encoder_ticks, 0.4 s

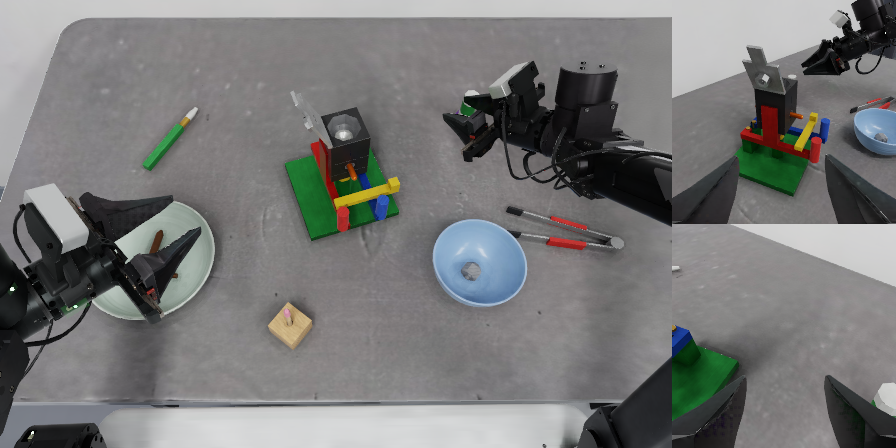R joints 2 102 60 13 -39 -17, 479 -179 140, 64 62 -45, 68 -73 -4, 46. L joints 1 34 28 -10 48 12, 239 178 250, 66 -72 -22, -73 -68 1, 48. Camera -9 14 713, 46 -1 -89, -1 -100 0
2070,3210,2730,2192,1607,1851,46,2059,2434,2371,1929,2600,2187,48

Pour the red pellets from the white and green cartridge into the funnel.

1979,3361,2705,2480,1494,1876,46,2059,2434,2371,1929,2600,2187,49
